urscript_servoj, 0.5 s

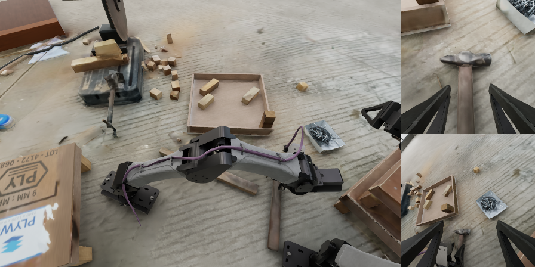R joints -17 73 70 -41 -33 1, 358 -323 302, 74 34 -59, 12 -92 -38, 79. L joints -72 148 127 -55 -39 -73, 267 -174 60, 65 2 -76, 8 -100 5, 56. Camera -118 7 701, 53 20 -82, 36 -93 1
servoj([-0.2921, 1.2823, 1.2269, -0.7164, -0.5683, 0.0095]) # right
rq_move(31) # right
servoj([-1.2536, 2.5790, 2.2085, -0.9552, -0.6783, -1.2673]) # left
rq_move(97) # left

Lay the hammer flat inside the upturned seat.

rq_move(32) # right
servoj([-1.2362, 2.6481, 2.1719, -0.8817, -0.6693, -1.2389]) # left
rq_move(95) # left
